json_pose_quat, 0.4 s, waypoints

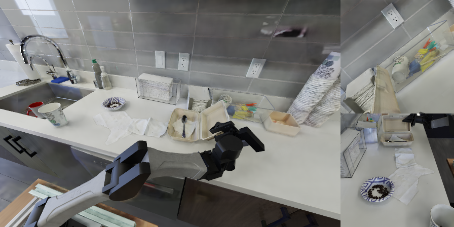R 481 -487 91, 99 -14 8, -7 -79 -61, 74. Camera 22 -369 482, 76 22 -61, 30 -95 3
{"arm": {"position": [0.481, -0.487, 0.091], "rotation": [0.186, -0.625, 0.265, -0.710], "gripper": 0.074}}

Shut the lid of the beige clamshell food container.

{"arm": {"position": [0.477, -0.470, 0.095], "rotation": [0.282, -0.645, 0.217, -0.676]}}
